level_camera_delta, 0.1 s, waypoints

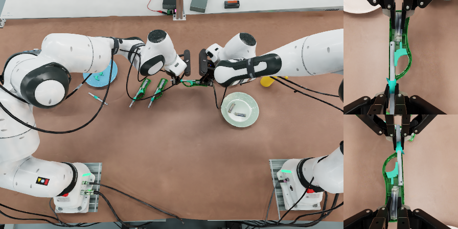R 139 953 510, -37 93 1, 4 0 100, 13. L 14 962 520, 24 97 0, 0 0 -100, 12. Camera 1050, -2 95 32, 100 2 0

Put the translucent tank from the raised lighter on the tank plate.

R522472490500500500487 L500500500500500499488
